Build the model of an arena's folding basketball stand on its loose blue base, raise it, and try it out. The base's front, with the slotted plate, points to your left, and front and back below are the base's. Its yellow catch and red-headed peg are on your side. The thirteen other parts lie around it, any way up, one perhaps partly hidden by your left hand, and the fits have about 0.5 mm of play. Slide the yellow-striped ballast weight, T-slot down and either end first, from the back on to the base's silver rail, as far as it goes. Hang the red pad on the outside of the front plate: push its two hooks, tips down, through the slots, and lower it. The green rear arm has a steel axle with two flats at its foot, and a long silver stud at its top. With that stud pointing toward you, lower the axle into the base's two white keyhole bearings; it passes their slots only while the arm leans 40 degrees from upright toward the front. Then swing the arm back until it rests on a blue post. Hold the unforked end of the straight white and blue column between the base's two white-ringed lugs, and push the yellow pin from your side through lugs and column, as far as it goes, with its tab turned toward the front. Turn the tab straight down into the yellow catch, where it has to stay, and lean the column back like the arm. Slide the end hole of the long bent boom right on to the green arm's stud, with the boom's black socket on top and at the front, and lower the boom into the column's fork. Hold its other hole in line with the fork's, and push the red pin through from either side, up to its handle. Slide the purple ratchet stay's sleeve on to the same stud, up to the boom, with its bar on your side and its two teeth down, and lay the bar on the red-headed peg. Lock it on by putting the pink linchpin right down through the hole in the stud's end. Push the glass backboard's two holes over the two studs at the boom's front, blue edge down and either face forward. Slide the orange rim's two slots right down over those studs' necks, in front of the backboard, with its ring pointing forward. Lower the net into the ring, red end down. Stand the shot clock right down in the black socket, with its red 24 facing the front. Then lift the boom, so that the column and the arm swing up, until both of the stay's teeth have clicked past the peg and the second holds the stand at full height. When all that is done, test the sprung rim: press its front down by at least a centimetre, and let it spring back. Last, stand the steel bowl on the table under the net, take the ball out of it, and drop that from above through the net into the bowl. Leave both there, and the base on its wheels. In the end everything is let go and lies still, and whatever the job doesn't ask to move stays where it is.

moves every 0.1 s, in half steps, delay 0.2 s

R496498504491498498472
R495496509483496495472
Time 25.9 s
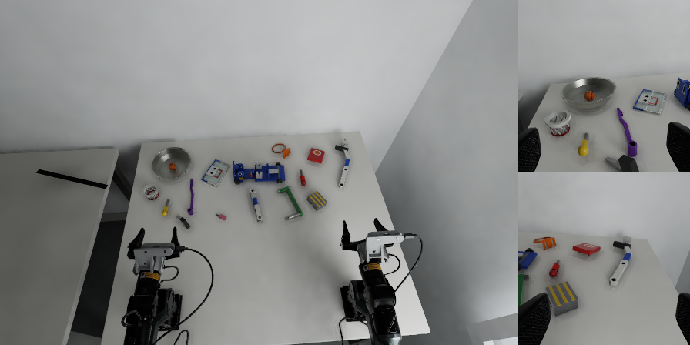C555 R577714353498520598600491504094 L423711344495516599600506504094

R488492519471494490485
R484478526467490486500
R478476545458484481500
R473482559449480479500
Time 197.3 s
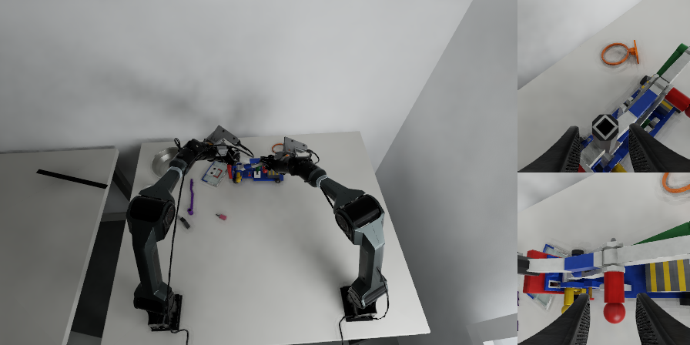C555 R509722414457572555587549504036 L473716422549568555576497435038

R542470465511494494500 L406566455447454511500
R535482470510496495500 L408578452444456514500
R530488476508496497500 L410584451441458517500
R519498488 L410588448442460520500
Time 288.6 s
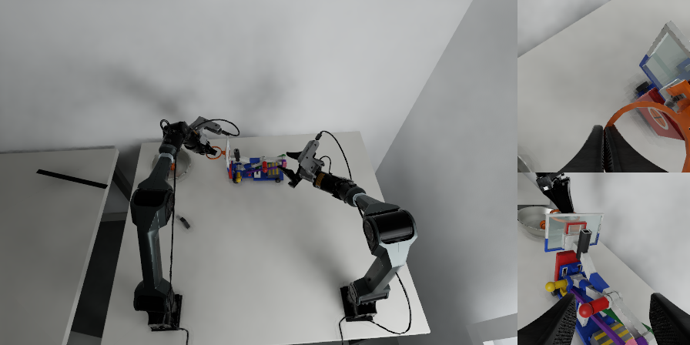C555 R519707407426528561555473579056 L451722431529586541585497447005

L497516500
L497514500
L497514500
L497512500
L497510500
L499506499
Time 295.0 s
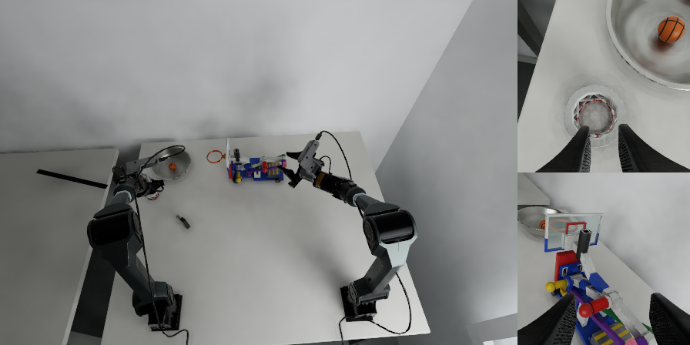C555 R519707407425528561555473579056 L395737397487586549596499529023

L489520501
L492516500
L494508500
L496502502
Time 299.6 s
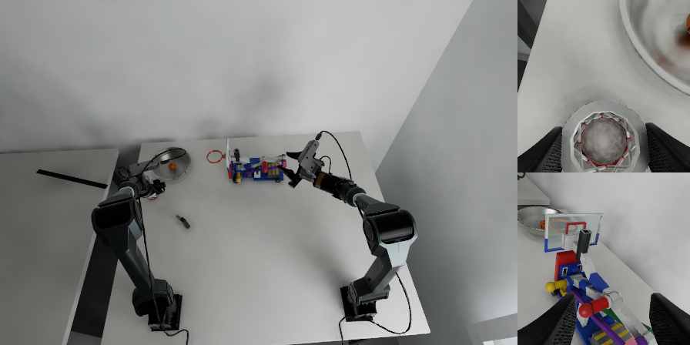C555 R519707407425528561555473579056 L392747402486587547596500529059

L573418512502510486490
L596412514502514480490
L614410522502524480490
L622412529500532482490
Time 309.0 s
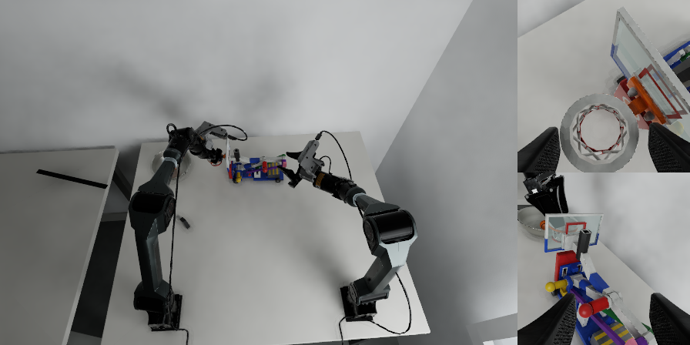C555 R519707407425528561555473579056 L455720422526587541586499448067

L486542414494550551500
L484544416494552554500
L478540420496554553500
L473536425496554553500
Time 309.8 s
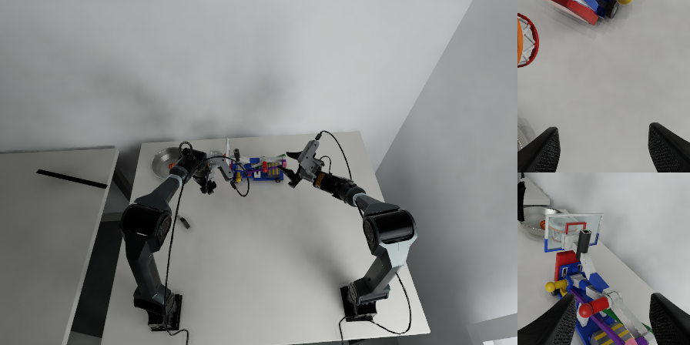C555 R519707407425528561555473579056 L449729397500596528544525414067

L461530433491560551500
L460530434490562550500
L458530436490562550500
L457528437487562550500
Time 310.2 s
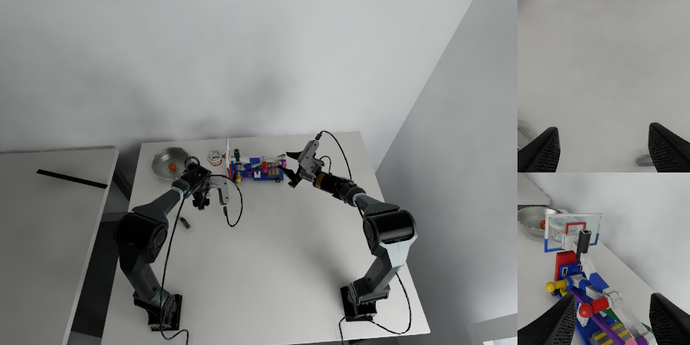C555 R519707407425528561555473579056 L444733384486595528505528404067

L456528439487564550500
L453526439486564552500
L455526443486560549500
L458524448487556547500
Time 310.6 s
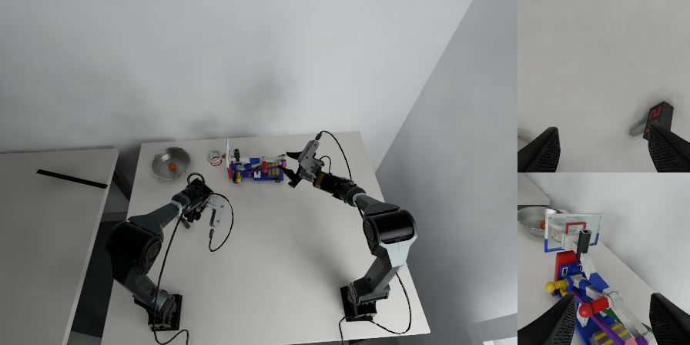C555 R519707407425528561555473579056 L440735375476592530468522408067

L460524458487550542500
L461522462486544539500
L463522469488536535500
L463524475489532533500
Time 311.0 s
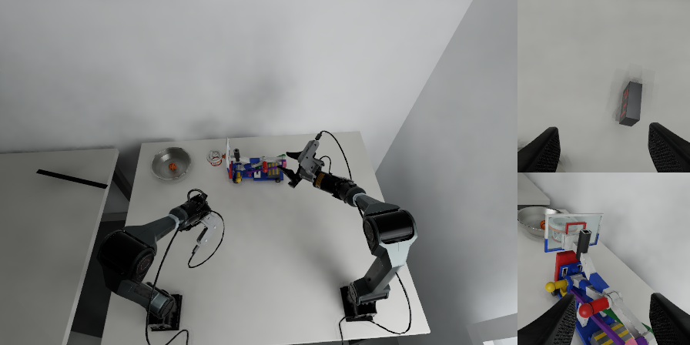C555 R519707407425528561555473579056 L436736368471589534442513419067

L462532485490524529500
L463538493491516525500
L469532496493510520500
L471528493491506519500
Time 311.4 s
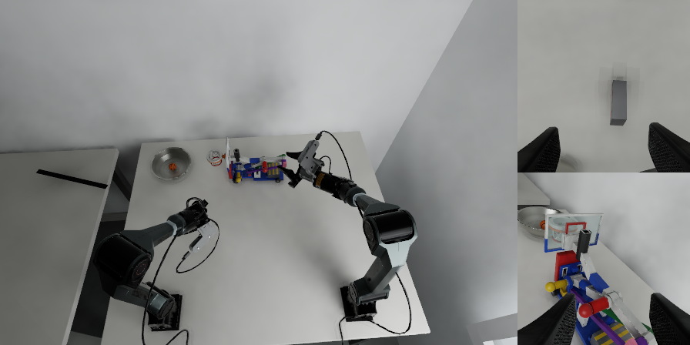C555 R519707407425528561555473579056 L435738367470588537432508427067

L471524490491504519500
L470524489490502520500
L470524489490502520500
L471522487488500519500
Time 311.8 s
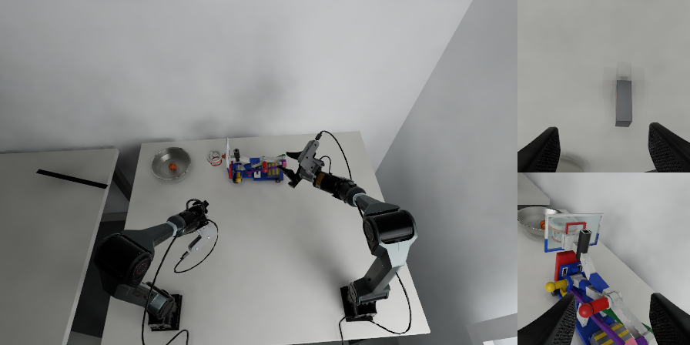C555 R519707407425528561555473579056 L435738368471587540430509429067

L474516487491500516500
L480508490493500510500
L487504494496500507500
L491502498
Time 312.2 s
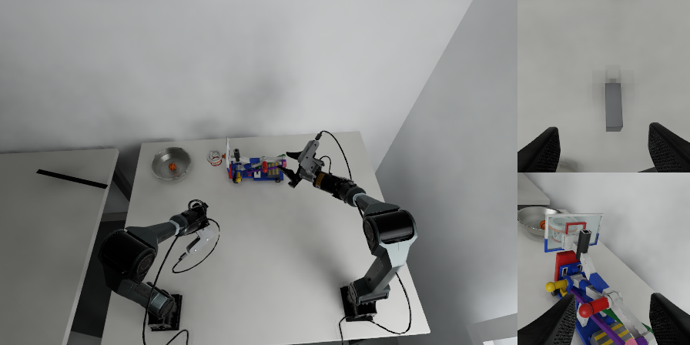C555 R519707407425528561555473579056 L432741367466587537429502430067

hold
hold
hold
hold
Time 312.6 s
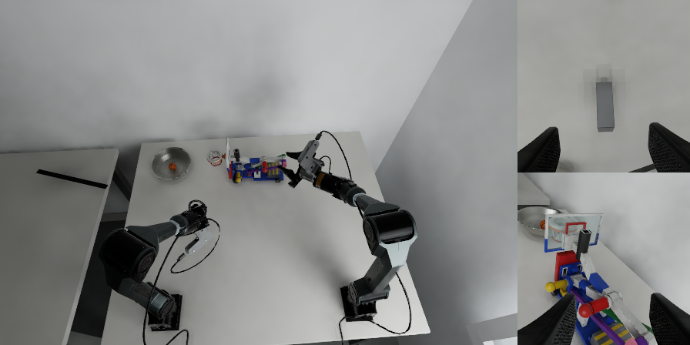C555 R519707407425528561555473579056 L431741366464586536429500430067

L497506503500500500466
L496512504500500500466
L493518507501500499479
L495520509
L496520510
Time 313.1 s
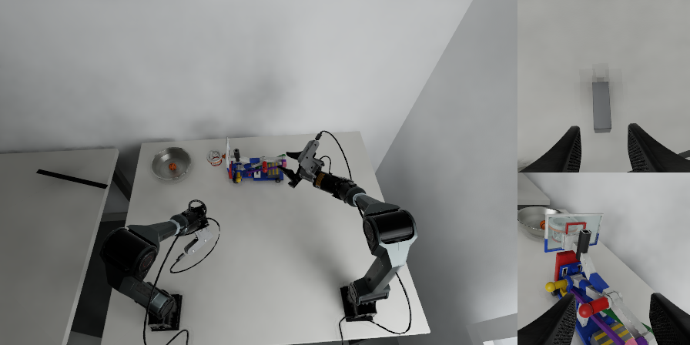C555 R519707407425528561555473579056 L430742366463586535429498429035

L498520511
L498520511
L498520509
L498518509
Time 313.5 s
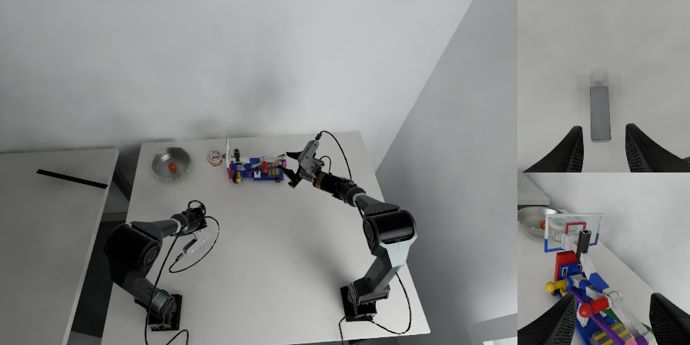C555 R519707407425528561555473579056 L428746368463586535429499429033

L498516509
L498516509
L499516507
L500512506
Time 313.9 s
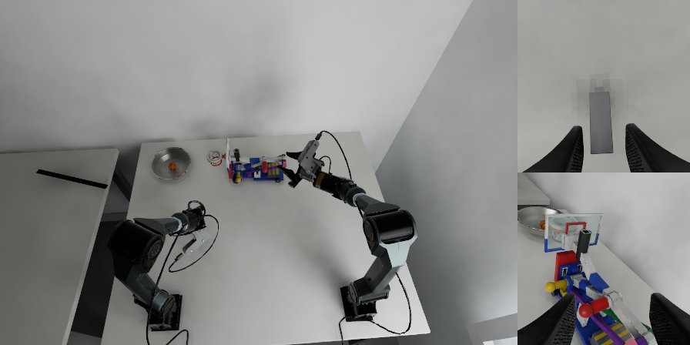C555 R519707407425528561555473579056 L427748369463586535429499430033

L502508504
L503504503
L504502501
L504500501
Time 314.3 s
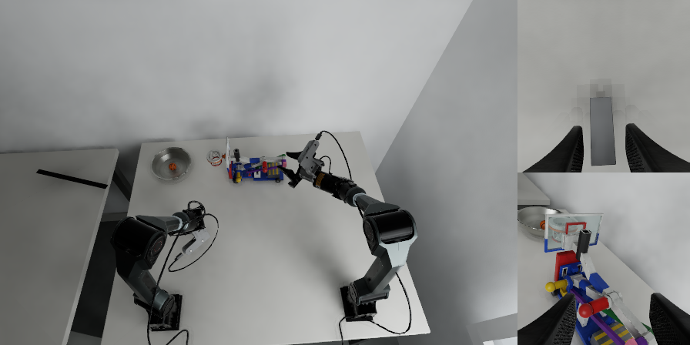C555 R519707407425528561555473579056 L426750370464586536429499430033

L504500501
hold
L503500500500498497467
L501500499500498500467
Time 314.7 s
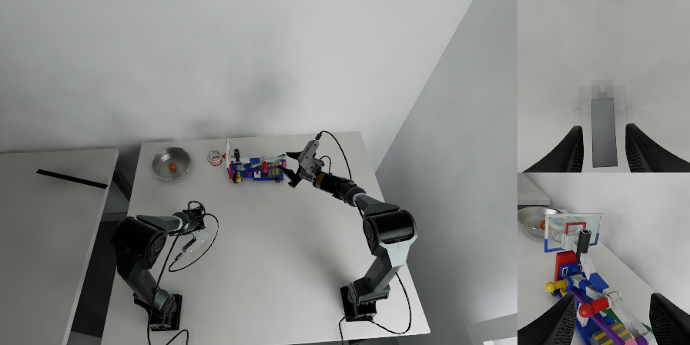C555 R519707407425528561555473579056 L427750370464586536429500430033

L501498499500498500481
L501498499500500500488
L500498500500498500488
L500498500500500500488
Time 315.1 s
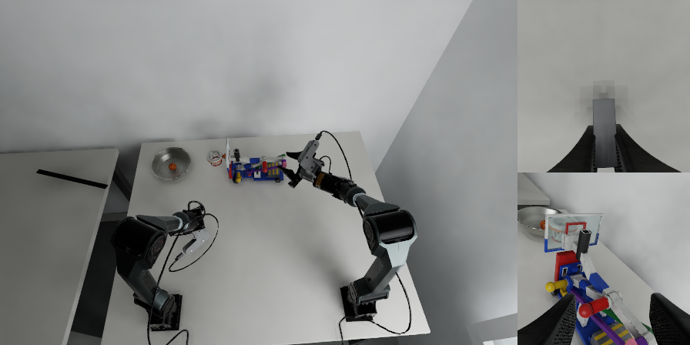C555 R519707407425528561555473579056 L427750370464586536429500430013

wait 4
L500478503500498500490
L502458504501496499490
L518446516507484490490
L534442528510474482490
L560442535513462471490
L578440538514456461490
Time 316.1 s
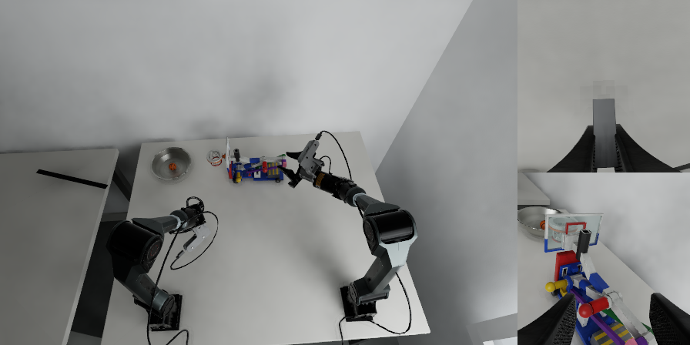C555 R519707407425528561555473579056 L428745371464587534434502425014

L593438538512452454490
L600440536512448451490
L598440537512448451490
L596440540513446453490
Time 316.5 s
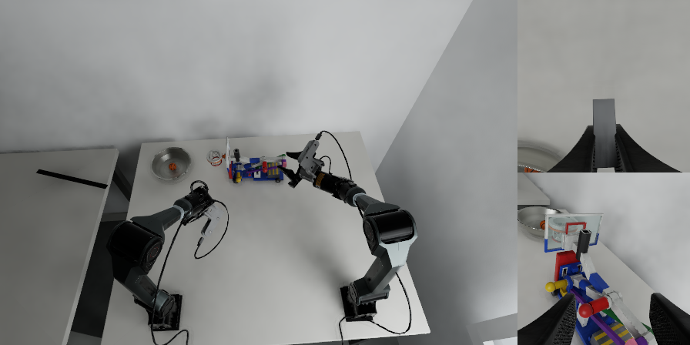C555 R519707407425528561555473579056 L441735377475592531461519410014

L587438544517444454490
L580436545519442455490
L570436547522442458490
L565434550523440459490
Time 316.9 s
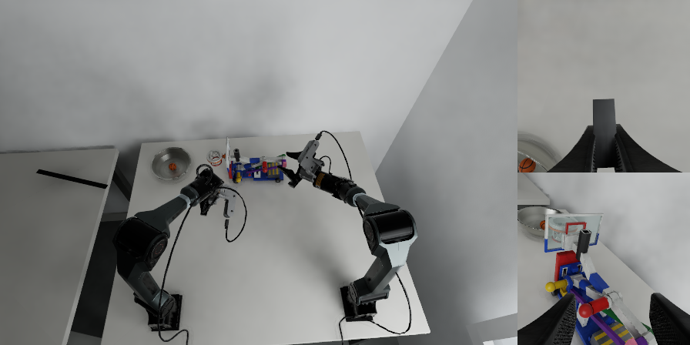C555 R519707407425528561555473579056 L455727382486595529497529404014

L558432552523440459490
L555430552525438460490
L549430553525440460490
L548428551525440460490
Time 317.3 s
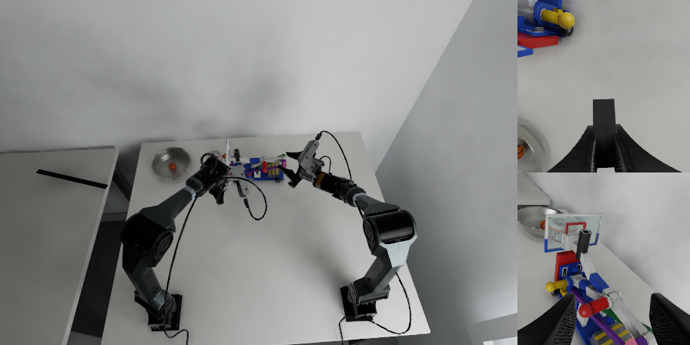C555 R519707407425528561555473579056 L462719387491594533530534411014

L544428553526440459490
L544426553528440458490
L541426556528442458490
L541424559529442456490
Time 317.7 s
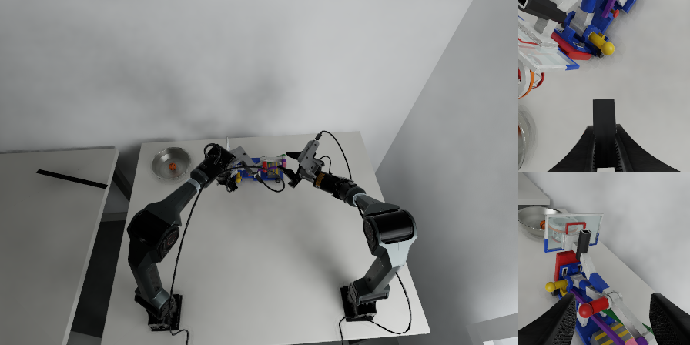C555 R519707407425528561555473579056 L468712393495593537564532430014

L537424566530444455490
L533424573532444453490
L527432586533448457490
L519438598535452459490
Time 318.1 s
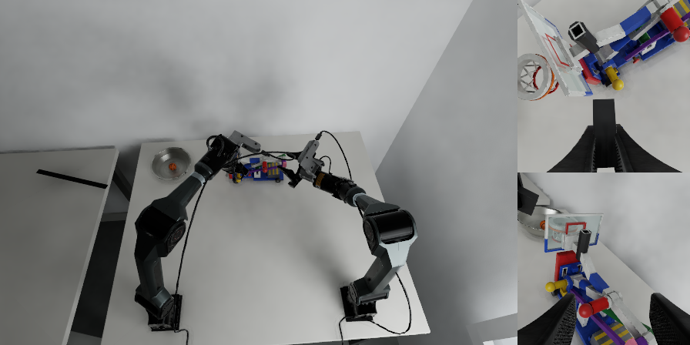C555 R519707407425528561555473579056 L475705402499590544591519463014

L508446602535458464490
L501448600537464468490
L500448592537474471490
L502446585537480474490
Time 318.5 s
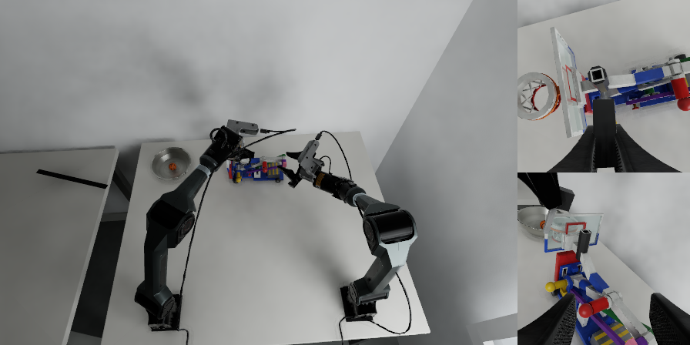C555 R519707407425528561555473579056 L477705414499587550599506490014

L502442564533488481490
L505436545530496487490
L506432532529502491490
L507428528529504491490
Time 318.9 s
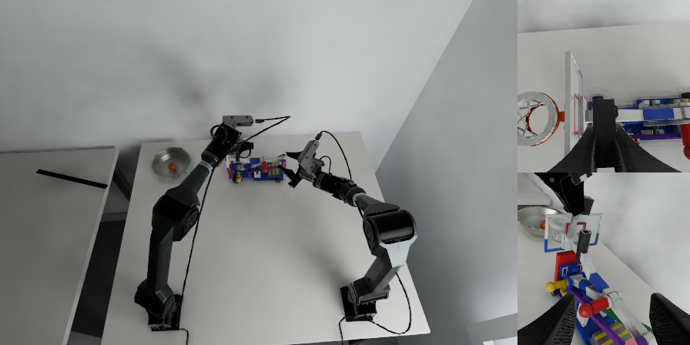C555 R519707407425528561555473579056 L476708421499585553600500501014

L507428528529504491490
L506430527528504493490
L507448525525502493490
L507470522521500492490
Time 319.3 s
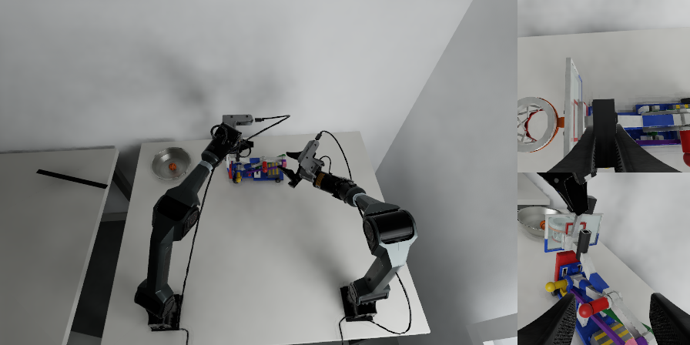C555 R519707407425528561555473579056 L477706422500583555600499501014

L505488515512500492490
L505498510507500495490
L503494508
L502490507
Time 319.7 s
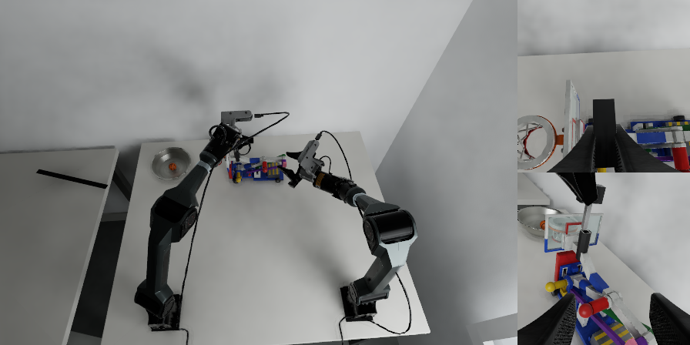C555 R519707407425528561555473579056 L477703425502579562600497501014

L503490506
L503490506
L502490504
L500490503
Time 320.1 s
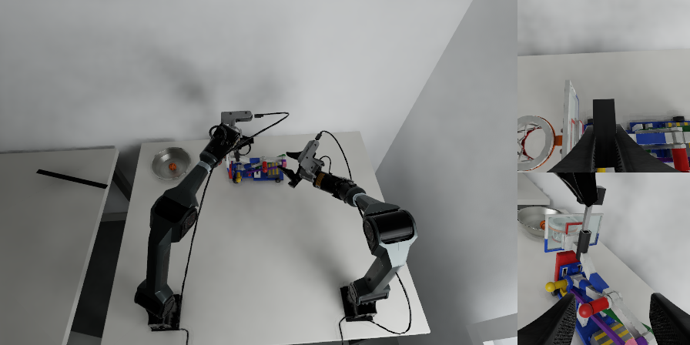C555 R519707407425528561555473579056 L477703425503578562600496501014

L500492503
hold
hold
hold
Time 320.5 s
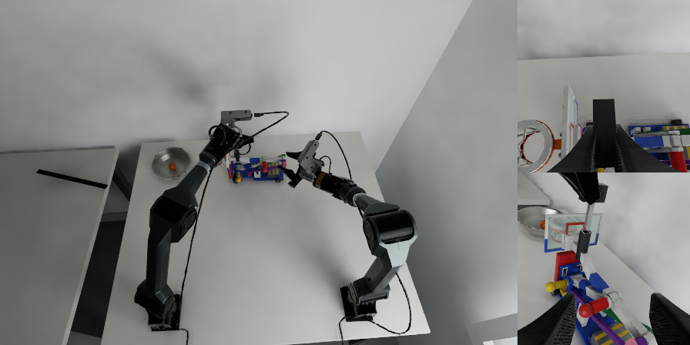C555 R519707407425528561555473579056 L478702425503577563600495501014

L500502500
L500504500
L500508500
L499512499
L499510499
L499506499
hold
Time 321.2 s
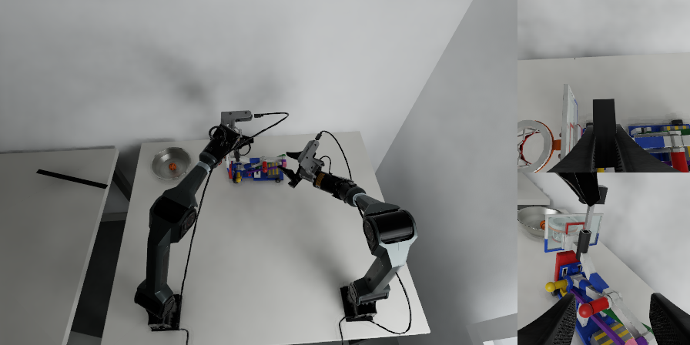C555 R519707407425528561555473579056 L477703426503577564600495501014

hold
hold
hold
hold
L500502500
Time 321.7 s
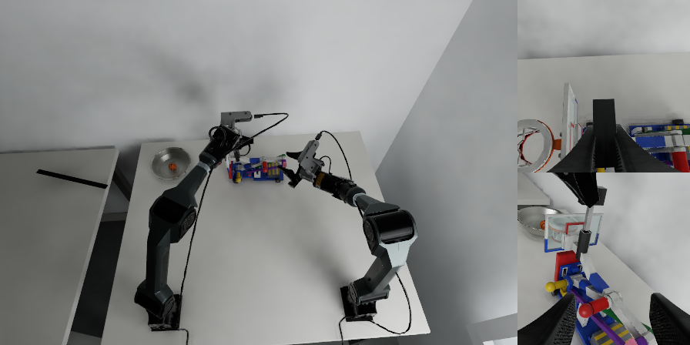C555 R519707407425528561555473579056 L477704425503577564600495501014

L501508501
L501512501
L503514500
L503514500
L503508500
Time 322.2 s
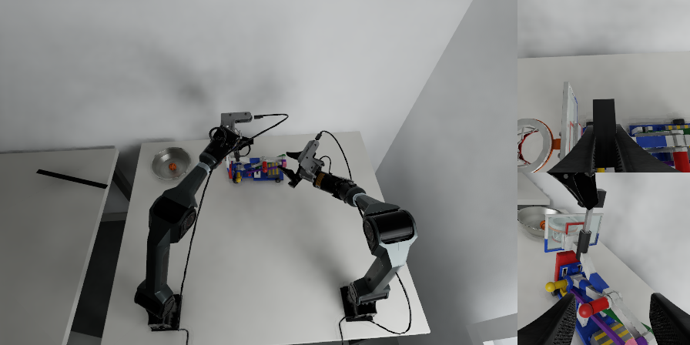C555 R519707407425528561555473579056 L477705425503577563600495501014

L503504500
hold
hold
L503506500
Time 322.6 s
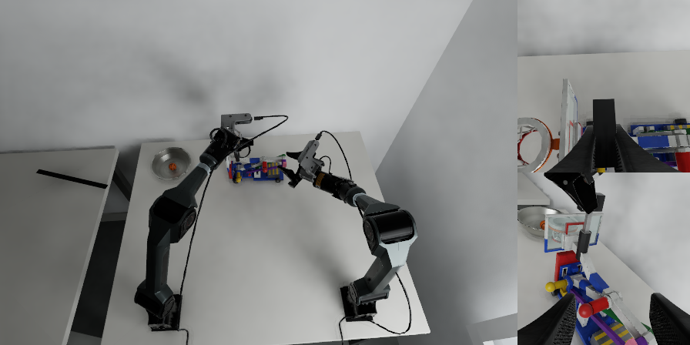C555 R519707407425528561555473579056 L477706426503577564600495501014

L503512500
L501514499
L501514499
L500514500
L500512500
L501512499
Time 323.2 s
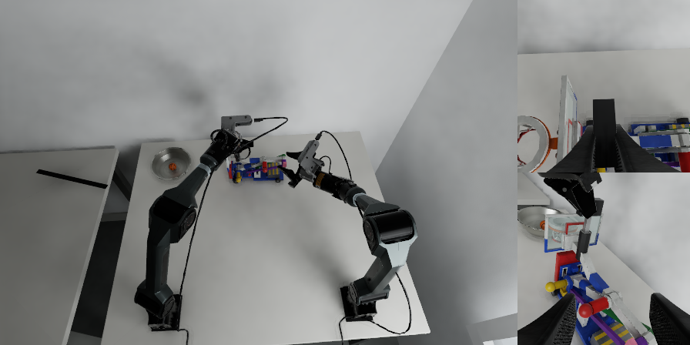C555 R519707407425528561555473579056 L477708426503577564600495501014

L503514500503500500490
L501512499
L501508499
L501504499
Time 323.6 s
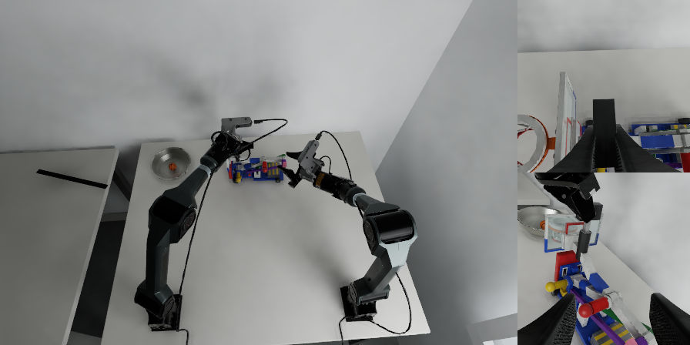C555 R519707407425528561555473579056 L477710426503577564600495501014

L501506499
L501506499
L501504499
L500504500
